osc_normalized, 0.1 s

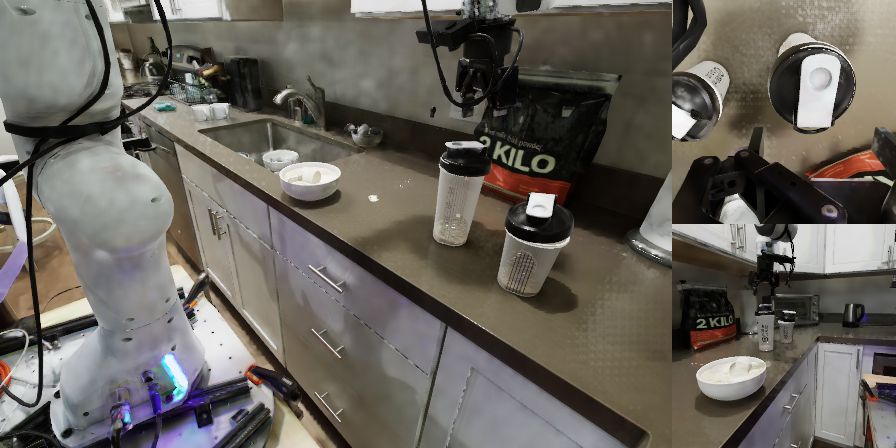R 592 -180 253, 13 -6 -99, 50 87 1, 88. Camera -23 -491 408, 56 66 -50, 76 -65 0

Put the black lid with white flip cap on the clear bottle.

[0.000, 0.000, 0.000, 0.003, -0.003, -0.002, -1.00]
